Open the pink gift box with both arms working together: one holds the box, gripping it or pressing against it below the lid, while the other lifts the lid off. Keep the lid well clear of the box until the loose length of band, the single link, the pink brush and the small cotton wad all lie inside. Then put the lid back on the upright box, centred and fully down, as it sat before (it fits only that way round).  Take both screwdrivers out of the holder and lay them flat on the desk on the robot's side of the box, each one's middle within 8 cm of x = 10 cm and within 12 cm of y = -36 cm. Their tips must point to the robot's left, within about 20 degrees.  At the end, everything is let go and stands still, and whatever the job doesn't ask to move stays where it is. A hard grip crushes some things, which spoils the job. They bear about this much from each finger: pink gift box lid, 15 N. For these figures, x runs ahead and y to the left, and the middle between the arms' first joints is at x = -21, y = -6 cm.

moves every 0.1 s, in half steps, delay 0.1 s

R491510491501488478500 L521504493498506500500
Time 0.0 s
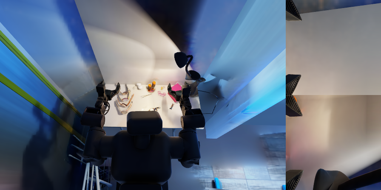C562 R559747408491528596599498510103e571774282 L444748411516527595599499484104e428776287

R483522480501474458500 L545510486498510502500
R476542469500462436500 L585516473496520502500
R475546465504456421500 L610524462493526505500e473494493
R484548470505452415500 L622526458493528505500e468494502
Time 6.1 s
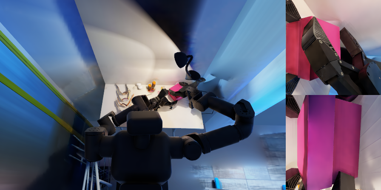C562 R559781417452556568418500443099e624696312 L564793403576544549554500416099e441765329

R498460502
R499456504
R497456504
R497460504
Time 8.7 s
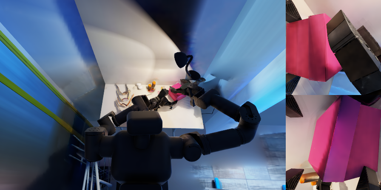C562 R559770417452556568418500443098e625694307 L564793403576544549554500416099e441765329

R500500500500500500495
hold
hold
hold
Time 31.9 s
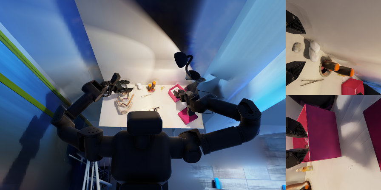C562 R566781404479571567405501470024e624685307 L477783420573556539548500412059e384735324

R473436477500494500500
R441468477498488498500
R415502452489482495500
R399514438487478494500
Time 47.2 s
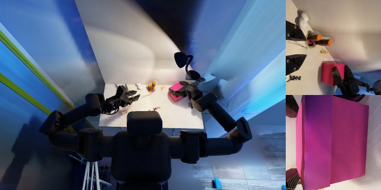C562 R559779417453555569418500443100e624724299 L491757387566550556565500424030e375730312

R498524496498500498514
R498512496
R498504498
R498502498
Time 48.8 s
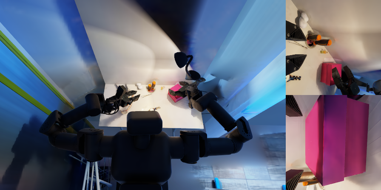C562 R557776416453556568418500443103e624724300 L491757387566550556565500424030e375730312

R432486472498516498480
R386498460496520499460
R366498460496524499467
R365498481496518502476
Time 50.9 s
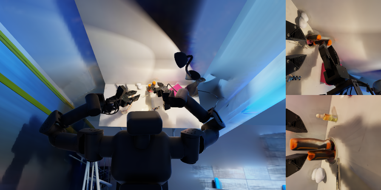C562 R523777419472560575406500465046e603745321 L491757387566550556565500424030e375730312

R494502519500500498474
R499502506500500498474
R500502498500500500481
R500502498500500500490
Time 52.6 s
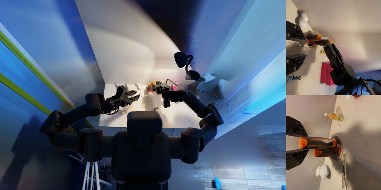C562 R522769421473561574406499466025e600742327 L491757387566550556565500424030e375730312

R498546452479498497494
R497518474489494495500
R495534460483494494500
R499540480493496495500
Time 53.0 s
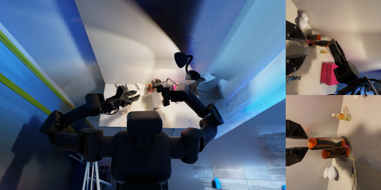C562 R521768421473562573406498467017e600741328 L491757387566550556565500424030e375730312

R500540488496498497500
R500538482491498495500
R502538482491498495500
R500538484491496495500
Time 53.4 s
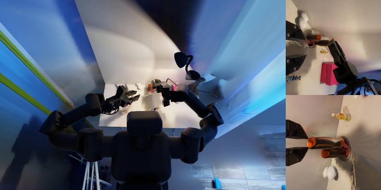C562 R521769421473562574406498467017e601741327 L491757387566550556565500424030e375730312

R502538484491496495500
R502538484493498495500
R502538484493498495500
R502538482491498495500
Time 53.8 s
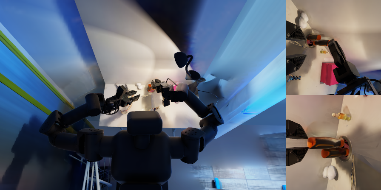C562 R521769421472561574406498466017e601741328 L491757387566550556565500424030e375730312

R502538482491498495500
R502538482491498495500
R502536482491498495528
R502536482491498495528
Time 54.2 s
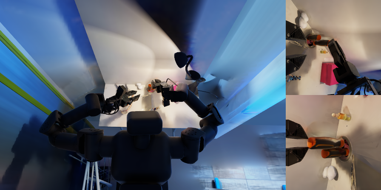C562 R521769421473562574406498467020e601741327 L491757387566550556565500424030e375730312

R498552486493496495520
R492568485496494497507
R498550500502498498500
R499542504504500498500
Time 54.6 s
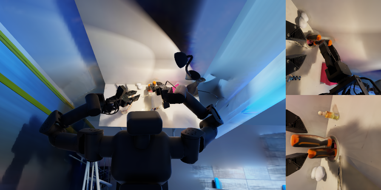C562 R521778419473564572406500465043e600743326 L491757387566550556565500424030e375730312

R498524502
R498510496
R496498500
R496496502
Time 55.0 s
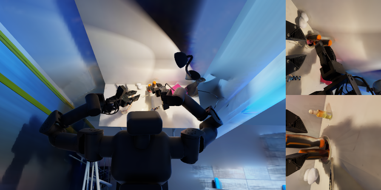C562 R521782420474563573406501465044e601745324 L491757387566550556565500424030e375730312

R496496502
R498496502
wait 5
R500488500502500504500
R498474500507500505500
R499476508504500503500
R500484518
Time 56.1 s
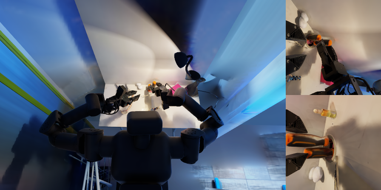C562 R521779420472561574406500465044e601744324 L491757387566550556565500424030e375730312

R500490514
R501494506
hold
hold
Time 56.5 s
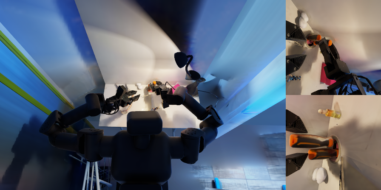C562 R520778422472561574406500465044e601744325 L491757387566550556565500424030e375730312

hold
R502498500502500500493
R502498502502500500493
R502498500500500500477
R502498500500500500481
R502500502500500500487
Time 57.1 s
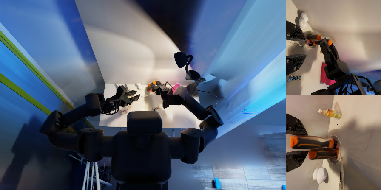C562 R521778422472560574406500465030e601744325 L491757387566550556565500424030e375730312

R500500502500500500490
R500500500500500500490
R500500500500500500490
R500496502
R500494504
R499488504
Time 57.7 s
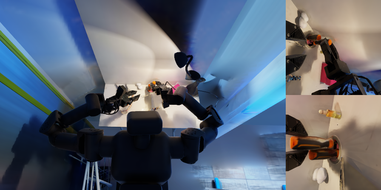C562 R521777422471561574407499464030e601743325 L491757387566550556565500424030e375730312

R499484504
R499480506
R499480506
R499486504
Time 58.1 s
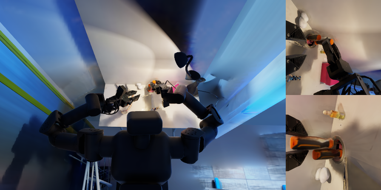C562 R521775422472561574407500464030e601743326 L491757387566550556565500424030e375730312

R498492502
hold
hold
R498488502
R498480502
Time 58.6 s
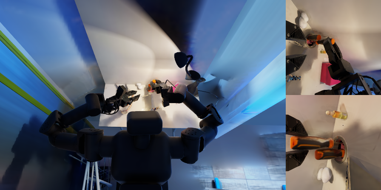C562 R520773423472561574406500465030e600742327 L491757387566550556565500424030e375730312

R498468502
R498462502
R496452502
R496446502
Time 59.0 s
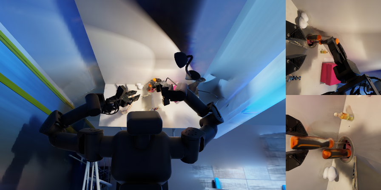C562 R520768423472561574406500465030e600740329 L491757387566550556565500424030e375730312

R498428502
R499414504
R518420480489516511490
R536434453474530521490
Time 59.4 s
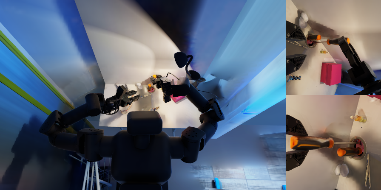C562 R521754421473562573406497467030e601735333 L491757387566550556565500424030e375730312

R555470427461542529490
R567496411452552536490
R572522402446554537490
R575526404446554537490
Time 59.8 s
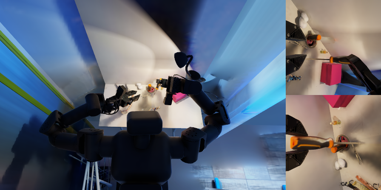C562 R532749405478578559405470505030e607733326 L491757387566550556565500424030e375730312

R580538411446556537490
R587548419446556537490e575452390
R596566429446554537490e574430382
R609578440446554533490
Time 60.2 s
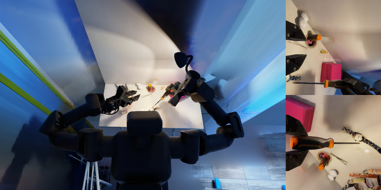C562 R550757386470590532433456559030e621727305 L491757387566550556565500424030e375730312

R608592446446554533490
R609596450445554531490
R608600448445552531490
R605598451446552533490
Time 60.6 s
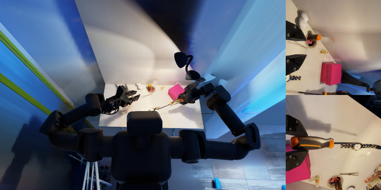C562 R569772378457589514466470589030e627718289 L491757387566550556565500424030e375730312

R587586457452548532490
R576574466461542529490
R548556478476526517490
R523544489489512507490
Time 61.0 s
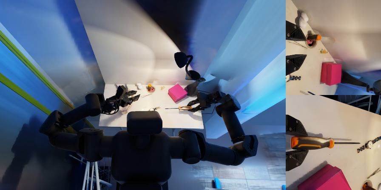C562 R586788370442581503500496600030e625727283 L491757387566550556565500424030e375730312

R503534496497504504490
R498534500e499506506
R498522500498500500517e501500506
R500508498498500500517
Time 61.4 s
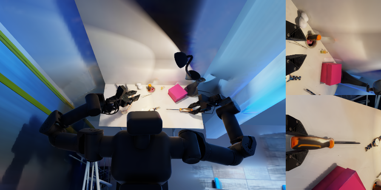C562 R588795369440580503504499600031e624729283 L491757387566550556565500424030e375730312

R500502498500500500514
R500502498500500500506
hold
hold
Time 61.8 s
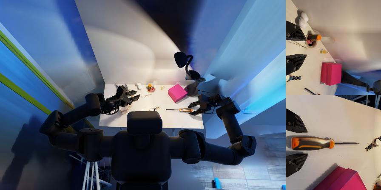C562 R588795369440580502504500600046e624729283 L491757387566550556565500424030e375730312

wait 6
R506462499
R512424499
R493430509513490490500
R468460514522478483500
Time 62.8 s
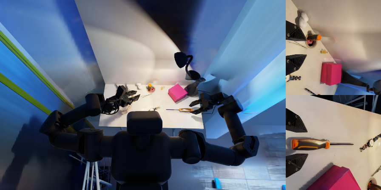C562 R588786369441580503502498600046e625726282 L491757387566550556565500424030e375730312

R438460516535462475500
R422448524546452468500
R410440525550448465500
R408438526550448463500
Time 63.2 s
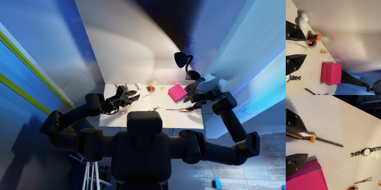C562 R576778373456589512472474592046e627720284 L491757387566550556565500424030e375730312

R408444526550446463500
R410450525550446463500
R413470531548448462500
R416488537547448460500
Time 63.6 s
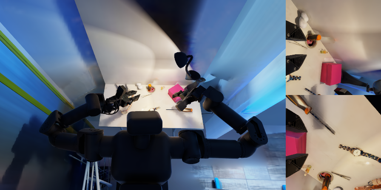C562 R556767381470589534434455560046e627700294 L491757387566550556565500424030e375730312

R419522542547446454500
R407540546545446460500
R408560550542448464505
R410572554540452467505
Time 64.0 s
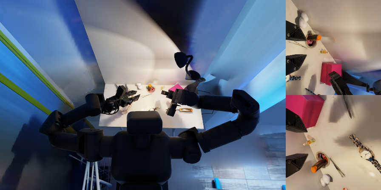C562 R539768394479579558407465513047e614672318 L491757387566550556565500424030e375730312

R414578557538454465506
R416580557538454465500
R433564547531464474500
R454556534524474479500
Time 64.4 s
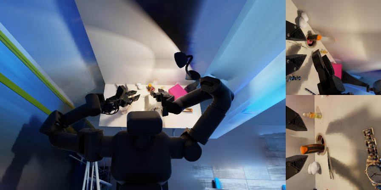C562 R520782408473563573405493471053e591675344 L491757387566550556565500424030e375730312

R478528521513486488500
R497514506
R502500504
hold
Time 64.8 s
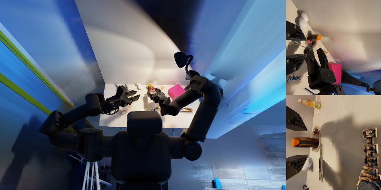C562 R517786410471560574407500464053e583679350 L491757387566550556565500424030e375730312

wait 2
R493510523500502500493
R484518546500502500493
R479512545502500502493
R482506536
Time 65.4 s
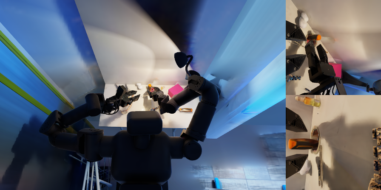C562 R516788416472560575406500465048e581681351 L491757387566550556565500424030e375730312

R486506532
R484500534
R488498520500498500474
R493498507500498500474
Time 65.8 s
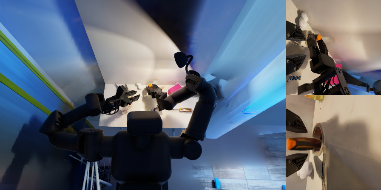C562 R513789422472560575406500465039e579683353 L491757387566550556565500424030e375730312

R496498502500500500482
R496496502500500500491
R498498502500500500491
R498496502500500502491
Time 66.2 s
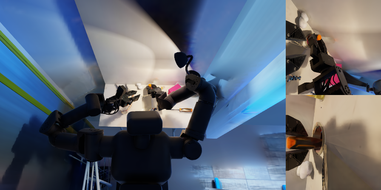C562 R513789422472561574406500465029e578683353 L491757387566550556565500424030e375730312

R497494504
R497490506
R495482507
R495476509
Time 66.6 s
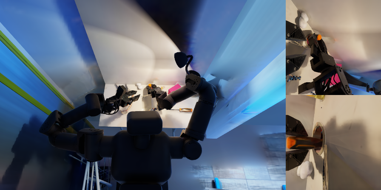C562 R513789422472561574406499465029e578682353 L491757387566550556565500424030e375730312

R495482507
R497490504
R497492504
R497492504
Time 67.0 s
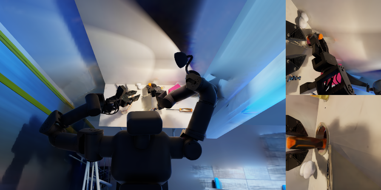C562 R513787423472561574406499465029e579681352 L491757387566550556565500424030e375730312

R497492504
R497492504
R497492504
R497494504
R496494502
R496494502
R498496502
R498496502
R498496502
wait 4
R496492502
R496486502
R496478502
R496474502
R498472500
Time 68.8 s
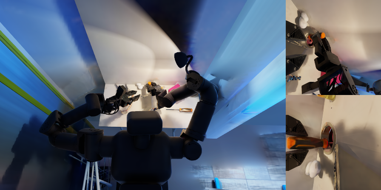C562 R512782425471559575406499465030e579678351 L491757387566550556565500424030e375730312

R501474494
R507462489
R511448489
R513414488496502499490
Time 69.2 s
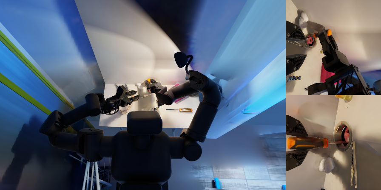C562 R511771425471559575406499465029e583670346 L491757387566550556565500424030e375730312

R514394484494504499490
R544430446476524515490
R573480406455544530490
R586512382446550533490
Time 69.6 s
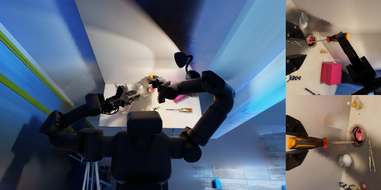C562 R517756418475566571403487478029e591662336 L491757387566550556565500424030e375730312

R578506385448548535490
R581514387448548537490
R583520391446550537490
R585536393444552537490
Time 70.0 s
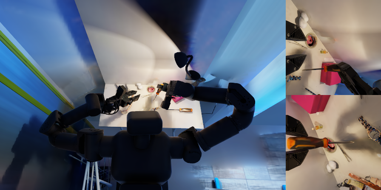C562 R534756396478583552411462524029e612669317 L491757387566550556565500424030e375730312

R586544398446552537490
R585562403446550539490
R578570412447548541490
R574576416447548541490e497750381
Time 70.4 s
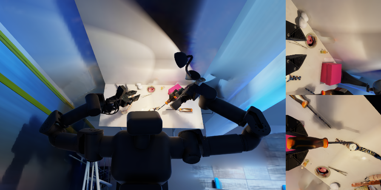C562 R556767376470592525445462574029e626699293 L491757387566550556565500424030e375730312

R569574423451548542490e466706389
R567574427453550542490
R577576424450548538490
R568572429456540534490
